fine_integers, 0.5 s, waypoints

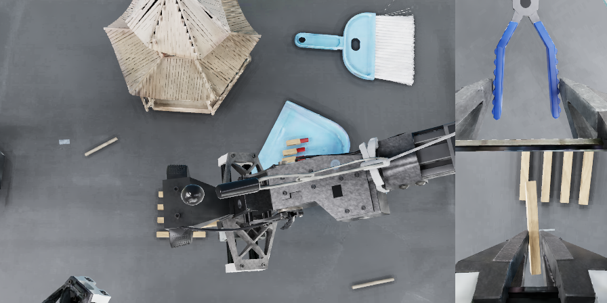R -63 8 70, -3 36 -93, 100 9 0, 7. L -226 160 95, -4 -46 -89, -85 48 -21, 52. Camera -171 -8 809, 27 1 -96, 2 -100 -1
-6342,753,7029,-19260,-21021,-3547,690,-22553,16021,9496,13689,-24647,5652,5205

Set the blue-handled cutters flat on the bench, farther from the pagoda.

-9724,6524,2531,-19640,-20073,-4263,0,-21558,13683,2731,18554,-21769,3208,4894
